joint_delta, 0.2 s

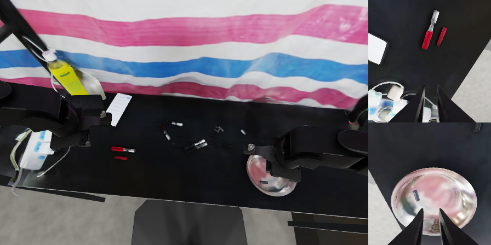R joints -36 59 80 -121 -46 7 75, 340 -231 71, -1 -1 -100, 96 -29 -1, 21. L joints 72 -66 -106 111 58 -23 -61, 409 302 121, 0 0 -100, -97 -23 0, 17. Torso joints 60. Base. Camera 219 23 556, 50 0 -87, -1 -100 0

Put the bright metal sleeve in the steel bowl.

R490479483522467456519501 L500500500500500500500501 B500500500
